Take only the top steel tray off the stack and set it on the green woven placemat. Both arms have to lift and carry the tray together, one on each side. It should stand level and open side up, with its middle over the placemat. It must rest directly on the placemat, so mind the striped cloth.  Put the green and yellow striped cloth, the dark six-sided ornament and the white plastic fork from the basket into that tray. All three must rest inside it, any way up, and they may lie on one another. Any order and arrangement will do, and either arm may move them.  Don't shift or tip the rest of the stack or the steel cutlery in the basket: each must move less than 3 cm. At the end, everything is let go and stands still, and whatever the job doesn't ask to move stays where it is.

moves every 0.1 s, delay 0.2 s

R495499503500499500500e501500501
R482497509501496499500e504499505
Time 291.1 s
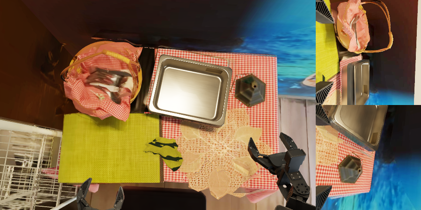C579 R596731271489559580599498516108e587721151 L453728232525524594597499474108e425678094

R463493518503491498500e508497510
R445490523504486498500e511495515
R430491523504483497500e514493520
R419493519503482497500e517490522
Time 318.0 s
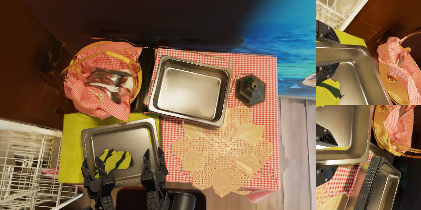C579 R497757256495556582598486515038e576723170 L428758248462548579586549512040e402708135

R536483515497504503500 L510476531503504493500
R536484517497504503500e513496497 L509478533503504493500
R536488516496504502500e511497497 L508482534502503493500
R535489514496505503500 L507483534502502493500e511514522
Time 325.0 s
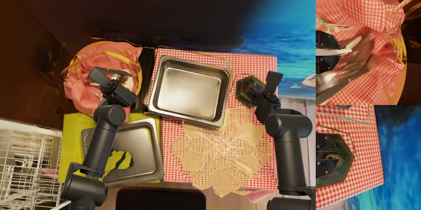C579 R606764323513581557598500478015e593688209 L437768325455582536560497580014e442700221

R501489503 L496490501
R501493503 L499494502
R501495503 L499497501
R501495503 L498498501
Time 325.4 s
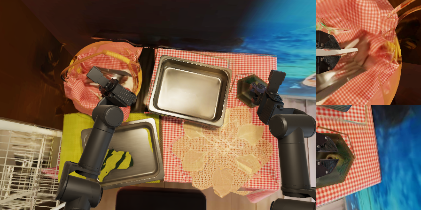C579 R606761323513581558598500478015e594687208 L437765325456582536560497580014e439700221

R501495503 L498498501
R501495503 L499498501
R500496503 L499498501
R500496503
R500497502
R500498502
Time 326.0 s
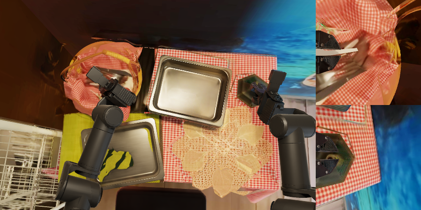C579 R606760324513580558598500478015e594687208 L436765325455582536560497580014e439700221

hold
hold
hold
hold
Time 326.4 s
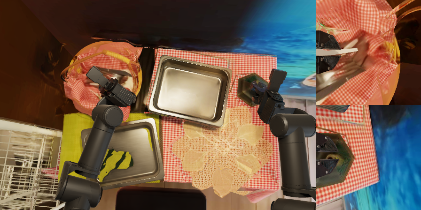C579 R606760324513580559598500478015e595687208 L436764325455582536560497580014e439701221

R499498499 L500499500501500500490
R499496498 L500498500503500499490
R498483494 L500493497507500499490
R499472490 L500488495510499499490
R496459487501499500490 L499481493514498499490
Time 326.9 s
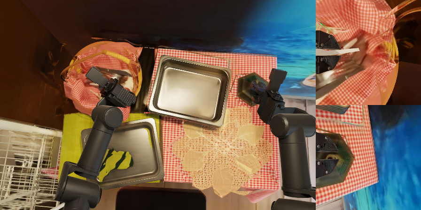C579 R605755323513580558598500478016e597687206 L436762325456579542559490580014e436704217

R491453482501498500490 L499477491517498498490
R481459476500496500490 L497475487518498498490
R472467471500494500490 L496474485518498498490e478517469
R469481473500493500490 L494478485515498499490e480512474
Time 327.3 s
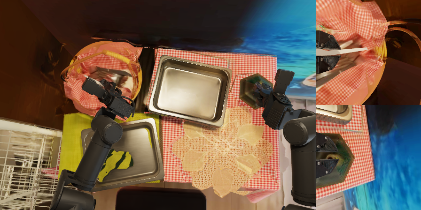C579 R599738315511580559598500482015e602688201 L435751321456568559556470577014e429711207

R472490477500494500490 L493483485511499500490
R473495478500495500490 L493485486510500499490
R471497479500494500490 L492486485509499499490
R468499480500493500490e504505490 L492488483507499500490
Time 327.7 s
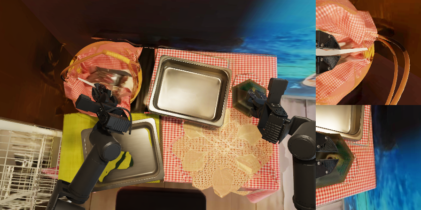C579 R587732306506580560599500490015e604691196 L432743316455558568554456572014e422716197

R468500481500494500490e504503492 L494489482506499500490
R470501482499494499490 L496492480505499499490e497510476
R468502482499494499490 L499496478504500499490e500510474
R466502483500493500490 L501499478503500499490
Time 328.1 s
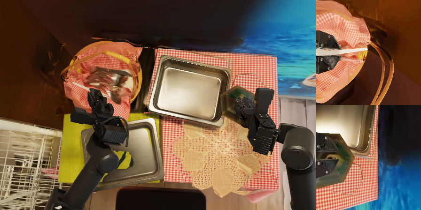C579 R575731299501580560600500498015e604694193 L430739309455552572553450569014e419718189

R464503483500493500490 L502500477
R466503482499494500490 L503500475
R464502483499493500490e498504498 L504501475
R465502483500493500490e498503499 L505502475501501500490e504508473
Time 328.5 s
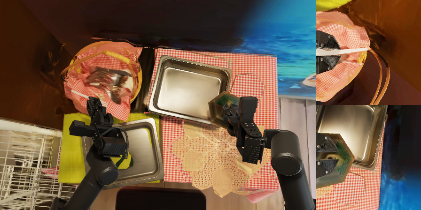C579 R563732293496580560600500506015e603697192 L431738301455551573553449568014e418721181

R467501483500493500490 L505502474e507508471
R467501483500494500490 L505504473
R465502483500494500490 L504502475
R463502482500493500490 L505502475
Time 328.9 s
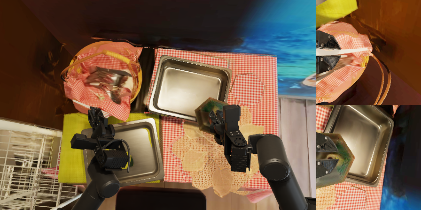C579 R550732287491580560599500514015e601698192 L433739291455550574553448567014e418723172

R465502482499493500490e496501503 L506502475500501501490e507504472
R464502482499493500490e497499504 L506503474e510504469
R467501484500493499490 L504503473
R466500484500494500490 L504502475
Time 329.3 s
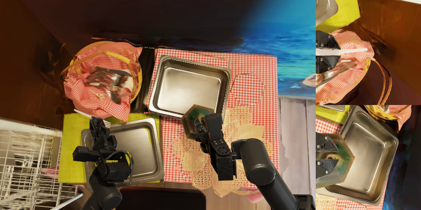C579 R536732280486580558597500523015e598701193 L435739281455549575554449566013e419723163

R464500483500494501490 L505502475
R464500483500493500490e495498507 L506503474e508499470
R465501483500493500490e497495509 L505503474e510498468
R467500484501493499490 L504504474499501499490
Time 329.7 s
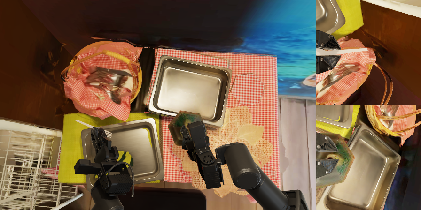C579 R520733273480580557595501532015e594701196 L437740270455549575555449566013e420723152

R466501484500494500490 L504504476
R464502484500494500490 L504503476
R464503485500495500490e488497511 L506508477499502499490e504493473
R464504486500495500490e489495512 L506511478499502498490e504493473
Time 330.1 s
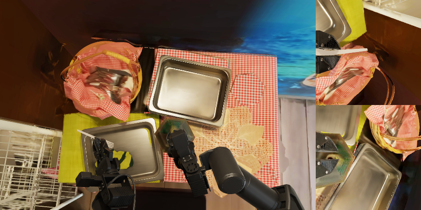C579 R509733268477580555592500539015e590701199 L438741262456550575555449566013e421721143

R465504487501494500490 L503513478498501498490
R465506487500495500490 L504514480498502497490
R465508487499496500490 L505516481498502497490
R465509488500497500490e481498511 L504518481497502497490
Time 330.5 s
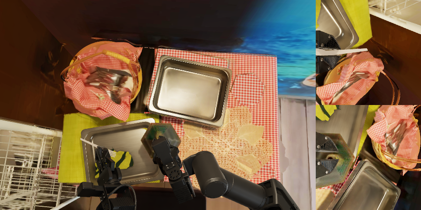C579 R495735263473580554590500544015e584701203 L440745254460552575555448565013e421719135

R465511489500497500490e483496512 L504520482497502498490
R466512490500496499490 L504521483497502498490
R467513490500497499490 L505522483497503497490
R471520492 L504524485498502498490
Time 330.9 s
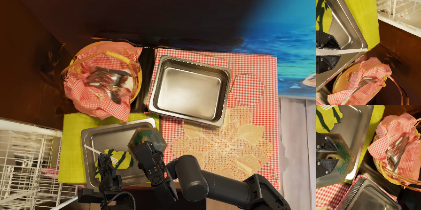C579 R481739259471580553588500548015e576702206 L442753247464556574555448566013e420715129

R477527493499498500490e488501502 L503526487498501499490
R483529493e494499503 L504524490
R489519497 L503517493
R493516498 L502514495499501499490
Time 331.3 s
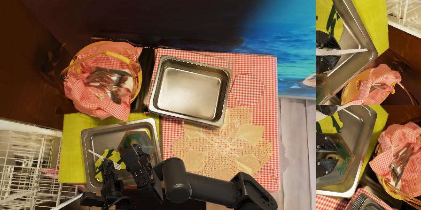C579 R472748257470580552587500549015e569703207 L443762242467559574555449566013e419714126

R497517498 L502511497e497500502
R500518496 L501509498
R501518495 L501507499
R502518495e503499501 L501506499
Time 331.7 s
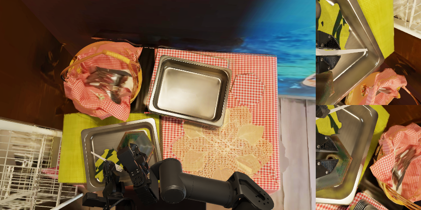C579 R469751258469579553587500550016e568703207 L444767241468560573555449566013e420713126

R503517495e503497502 L501506499
R505516497 L502505499
R505515498 L502505500
R506516498 L502505500e498502505
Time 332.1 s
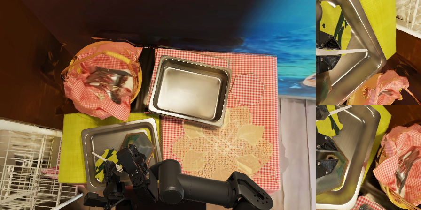C579 R468755257468579553587501550016e568703207 L444769240468560573555449566013e420714126

R505513497499500498520 L501503500500500500520e497501504
R503509496499499499521 L501501499500500500520
R501505496499499500518 L500501498500500500517
R502504498499500499507 L500504497499500500507
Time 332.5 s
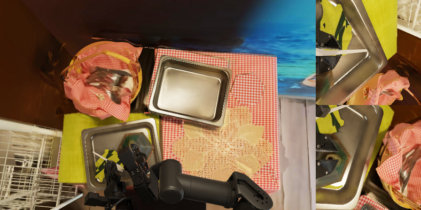C579 R469758257469579553587500550031e568703207 L444769242468558575555448565026e420714127

R501503497 L500505496
R501503497 L500505496
R500502498 L500505496
R500501498 L500505496
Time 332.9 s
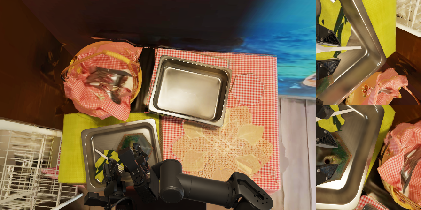C579 R469759257470580552587500550034e568703207 L444769242468558575555447565029e420714127

L500505496
L500505496
L500505496
L500505496
L500505496
L500505496
L500505496
L500504496
L500504496
L500505496
L500505496
L500504496
L500504496
L500504496
L500505496
L500505496
L500504496
L500504496
L500505496
L500505496
L500504496
L500504496
L500505496
L500505496
L500504496
L500505496
L500505496
R501496500 L500501496
R501491499 L500498496
R509472500 L500483498
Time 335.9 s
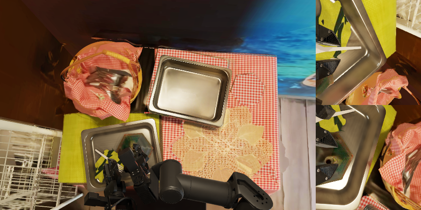C579 R469758256470580551587500550034e569703207 L444769241468559574555448565030e419714127

R517455503 L501467501
R525448509 L501456506
R529450511 L499456507
R534454513e533470511 L498457508
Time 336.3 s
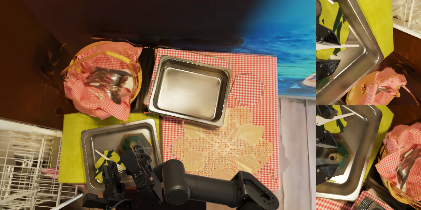C579 R477743255470581550586501550034e575697210 L445758241468561573555450566031e416713127

R535454514e534465511 L499458509
R523471512 L499474507e505501499
R508488507 L499488504e507501495
L498497500
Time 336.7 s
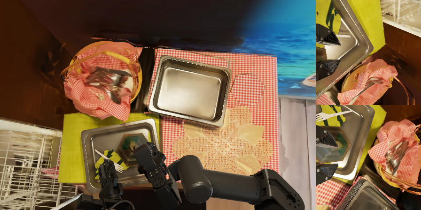C579 R487729259470580551587500550034e583690212 L445746243468560574556449566031e415713128

L499497502
L499497502
L499497502
L499497501
L500498501
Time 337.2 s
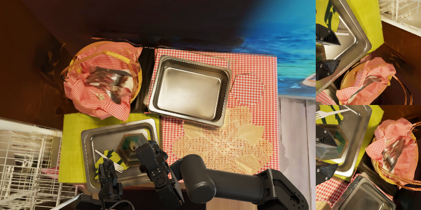C579 R487729259470580552587500550034e584689213 L444746243468560573555449566031e416713127

hold
hold
hold
hold
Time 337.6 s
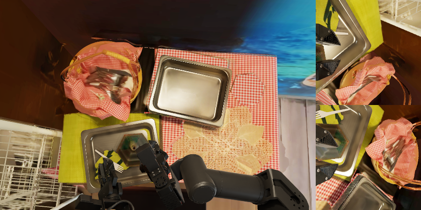C579 R487729259470580552587500550034e584689213 L444745243468560574555449566031e416713127

hold
hold
hold
hold
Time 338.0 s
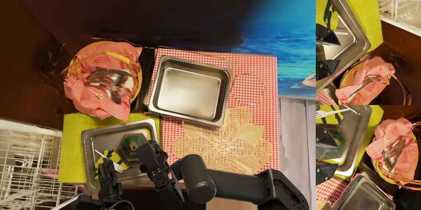C579 R487729259470580552587500550034e584689213 L444745243468559574555449566031e416713127

hold
hold
hold
hold
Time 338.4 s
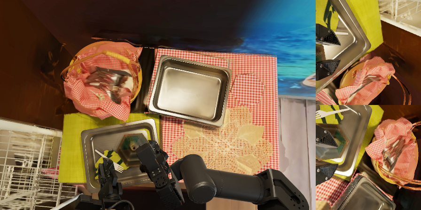C579 R487729259470580552587500550035e584689213 L444745243468559574555449566031e416713127

hold
hold
hold
hold
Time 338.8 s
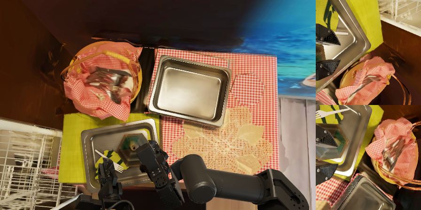C579 R487729259470580552587500550034e584689213 L444745243468559574555448566031e416713127

done
